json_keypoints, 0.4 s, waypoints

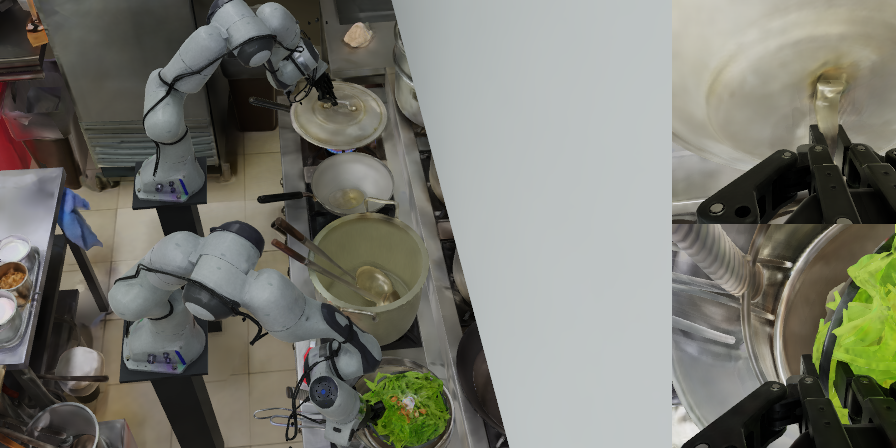R 496 -579 133, 35 12 -93, 89 25 37, 18. L 532 612 165, 49 -10 -87, 21 98 1, 11. Camera 321 -1318 1968, 7 61 -79, 99 -11 0
{"right": {"points": [453.1, -593.2, 243.8, 478.8, -583.1, 125.5, 512.4, -573.9, 139.6]}, "left": {"points": [473.9, 623.5, 268.9, 535.6, 627.0, 164.8, 529.1, 596.5, 164.6]}}

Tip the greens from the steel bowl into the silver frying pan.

{"right": {"points": [454.3, -591.7, 243.8, 480.1, -583.4, 125.4, 514.3, -574.0, 139.7]}, "left": {"points": [473.0, 625.0, 265.0, 533.3, 622.8, 160.7, 529.1, 603.2, 160.6]}}
